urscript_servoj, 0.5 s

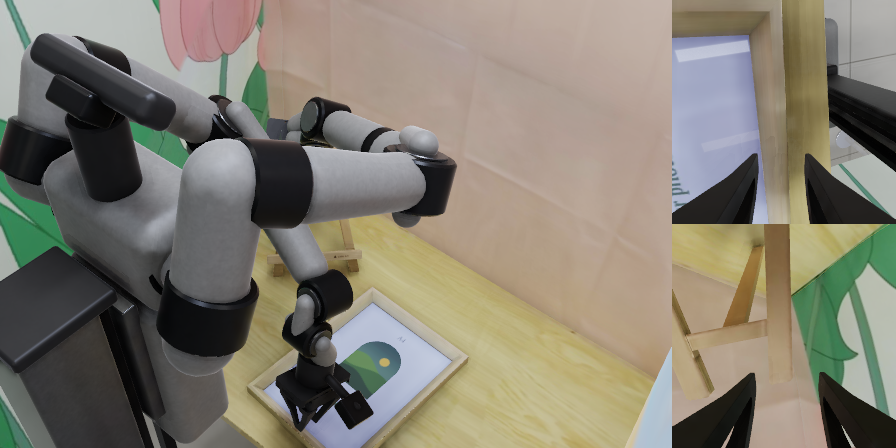R joints -66 12 -80 -88 -82 -23 -27, 446 185 246, 40 53 -75, -65 74 17, 40. L joints -51 -13 -110 -82 67 56 0, 134 -126 52, -27 -5 -96, -96 12 27, 29. Camera -323 -573 1097, 55 46 -69, 65 -76 0
servoj([-1.1557, 0.2087, -1.3991, -1.5359, -1.4339, -0.4084, -0.4721]) # right
rq_move(143) # right
servoj([-0.8907, -0.2184, -1.9132, -1.4322, 1.1658, 0.9698, -0.0073]) # left
rq_move(173) # left

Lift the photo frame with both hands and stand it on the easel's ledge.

servoj([-1.1963, 0.4193, -1.4328, -1.6515, -1.3059, -0.4399, -0.4887]) # right
servoj([-1.0556, -0.2220, -1.9943, -1.4717, 0.9459, 0.8339, -0.3292]) # left
rq_move(171) # left
